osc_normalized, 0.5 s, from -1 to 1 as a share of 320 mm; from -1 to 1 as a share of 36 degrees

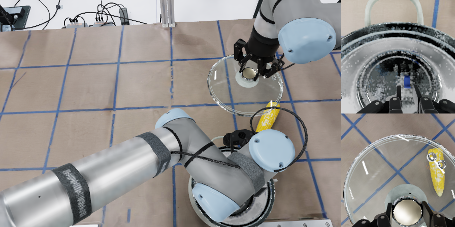R 527 -250 246, 0 0 -100, -67 -75 0, 47. L 240 -190 109, 0 1 -100, 8 -100 -1, 22. Camera 133 -25 808, 43 3 -90, -3 -100 -5

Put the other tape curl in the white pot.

[0.000, 0.000, 0.000, 0.000, 0.000, 0.000, 0.83, 0.281, 0.228, 0.086, 0.001, -0.001, -0.130, 0.51]
